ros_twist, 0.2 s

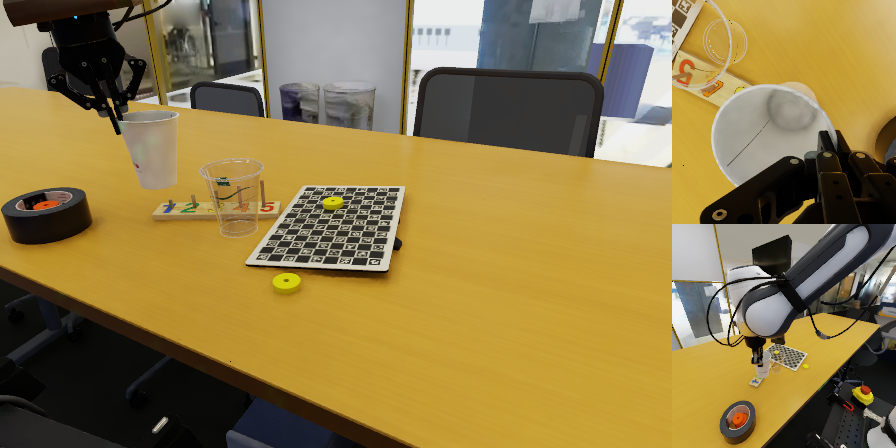R 486 171 172, 8 -13 -99, -71 69 -14, 6. Camera -6 -369 332, 83 34 -44, 37 -93 -1

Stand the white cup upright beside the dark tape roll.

twist: {linear: {x: -0.089, y: 0.000, z: -0.102}, angular: {x: 0.01, y: 0.01, z: -0.01}}
gripper: {position: 0.000}
